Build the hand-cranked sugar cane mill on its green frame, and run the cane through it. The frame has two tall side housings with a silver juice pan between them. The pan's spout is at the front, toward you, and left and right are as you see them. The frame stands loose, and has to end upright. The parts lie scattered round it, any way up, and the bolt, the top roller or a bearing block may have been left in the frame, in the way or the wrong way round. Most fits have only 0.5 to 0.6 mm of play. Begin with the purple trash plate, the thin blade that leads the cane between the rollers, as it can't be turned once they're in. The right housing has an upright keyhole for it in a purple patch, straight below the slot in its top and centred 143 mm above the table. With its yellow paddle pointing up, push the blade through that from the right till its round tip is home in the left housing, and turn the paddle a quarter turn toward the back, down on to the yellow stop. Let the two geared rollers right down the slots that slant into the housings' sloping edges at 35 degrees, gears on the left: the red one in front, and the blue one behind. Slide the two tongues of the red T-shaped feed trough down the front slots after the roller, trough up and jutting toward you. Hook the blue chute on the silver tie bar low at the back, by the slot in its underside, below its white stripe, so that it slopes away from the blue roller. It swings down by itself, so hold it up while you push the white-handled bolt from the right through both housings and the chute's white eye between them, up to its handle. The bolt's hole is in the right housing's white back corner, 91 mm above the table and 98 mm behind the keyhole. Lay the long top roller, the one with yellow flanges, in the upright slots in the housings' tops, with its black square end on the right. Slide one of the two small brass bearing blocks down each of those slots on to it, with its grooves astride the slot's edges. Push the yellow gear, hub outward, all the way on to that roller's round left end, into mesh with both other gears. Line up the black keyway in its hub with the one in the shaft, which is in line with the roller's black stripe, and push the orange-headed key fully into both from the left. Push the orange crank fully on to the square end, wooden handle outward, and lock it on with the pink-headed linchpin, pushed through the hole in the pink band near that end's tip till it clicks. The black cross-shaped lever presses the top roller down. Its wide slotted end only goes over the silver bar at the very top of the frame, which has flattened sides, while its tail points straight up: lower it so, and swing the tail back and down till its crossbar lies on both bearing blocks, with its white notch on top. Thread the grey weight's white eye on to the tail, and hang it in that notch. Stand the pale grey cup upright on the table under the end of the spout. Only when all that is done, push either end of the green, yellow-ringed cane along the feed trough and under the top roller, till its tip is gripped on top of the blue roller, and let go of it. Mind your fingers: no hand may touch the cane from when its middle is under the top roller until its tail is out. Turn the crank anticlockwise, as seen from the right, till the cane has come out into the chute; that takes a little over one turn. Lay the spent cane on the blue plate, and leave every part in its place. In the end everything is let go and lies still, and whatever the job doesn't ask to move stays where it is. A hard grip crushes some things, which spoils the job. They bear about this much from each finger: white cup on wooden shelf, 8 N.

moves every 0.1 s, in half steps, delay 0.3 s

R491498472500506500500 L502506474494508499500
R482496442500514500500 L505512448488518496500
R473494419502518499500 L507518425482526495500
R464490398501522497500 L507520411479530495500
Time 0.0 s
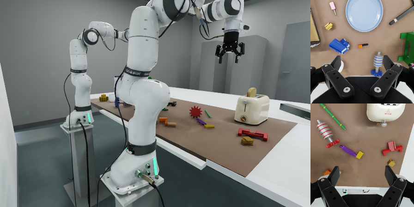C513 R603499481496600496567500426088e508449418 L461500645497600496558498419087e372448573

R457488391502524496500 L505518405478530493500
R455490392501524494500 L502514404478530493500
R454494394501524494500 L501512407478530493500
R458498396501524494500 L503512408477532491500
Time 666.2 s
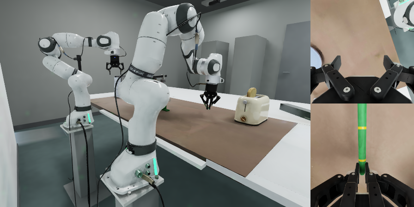C513 R590569511494600507599507486013e516455430 L413520604500600500403500475087e300469569

R426458466511508509490
R422456464510508510490
R416454463511508512490
R405450464512510518490
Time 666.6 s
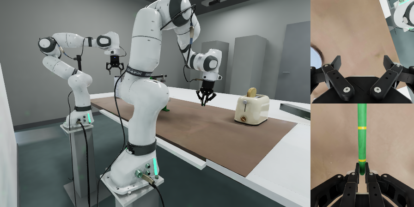C513 R580563510488598515597514483013e509451424 L413520604500600500403500475087e300469569

R425458464509506513490
R422456464509506513490
R416452463509508513490
R405448464510510518490
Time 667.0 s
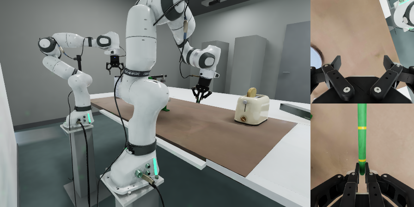C513 R570557508482596522595522480013e502447418 L413520604500600500403500475087e300469569

R423458466506508513490
R419456466507508514490
R412456468509510516490
R401452469511512519490
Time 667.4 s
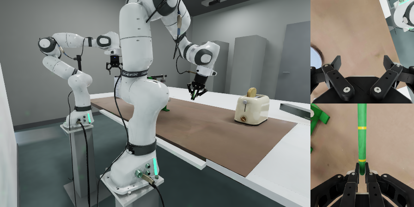C513 R561552505477593528593530477013e494446412 L413520604500600500403500475087e300469569

R421460469507510514490
R416458470506510515490
R409456470507512517490
R398450471506514520490
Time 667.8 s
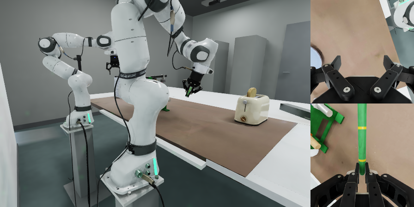C513 R551546503471590534589538475013e487445406 L413520604500600501403500475087e300469569

R419460473504512517490
R415458471504512517490
R409458473505514518490
R396454472505516521490
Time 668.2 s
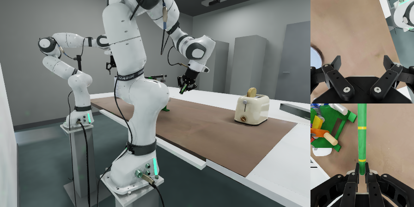C513 R541541502466586538585545473013e480445400 L413520604500600501403500475087e300469569

R417464475504512517490
R413462472504512517490
R407462474504514519490
R395458475503516522490
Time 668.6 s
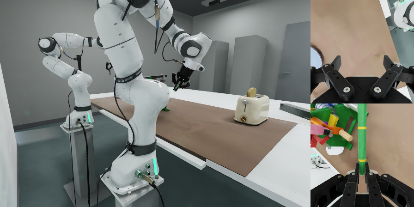C513 R532537501462583542580552471013e474446395 L413520604500600501403500475087e300469569

R414466477502512518490
R409468477502512518490
R403468479502512518490
R392468480502514520490
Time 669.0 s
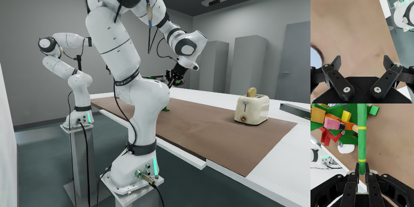C513 R520532499458578546574559467013e466449387 L413520604500600501403500475087e300469569

R412474481501512516490
R407478481501512516490
R403478482500514517490
R389478484499514520490
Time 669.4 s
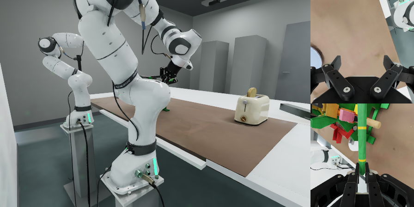C513 R511529499454574549568565465013e461452382 L413520604500600501403500475087e300469569

R411484483499510516490
R409486485500510514490
R404488488499512516490
R392490492500514517490
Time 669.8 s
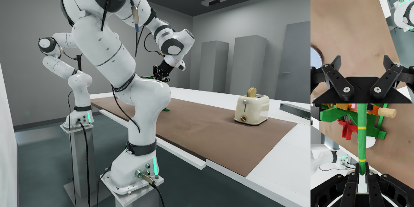C513 R498526499451570552560570461013e456457374 L413520604500600501403500475087e300469569

R387498498500514517490
R389504501500514514490
R395510502499514513490e473558436
R400516506499514513490e480548446
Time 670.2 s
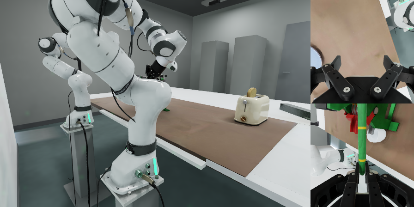C513 R487525500449567553554574459013e452461369 L413520604500600501403500475087e300469569

R402522509499514513490
R406524511498512511490
R407528513498510511490
R408526517498510511490
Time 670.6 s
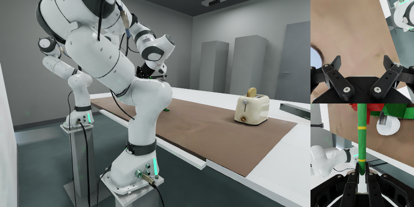C513 R470527504447563556545577456013e449466363 L413520604500600501403500475087e300469569

R407528520498510511490
R431520513497506509490
R432524518495506511490
R429524527495506513490
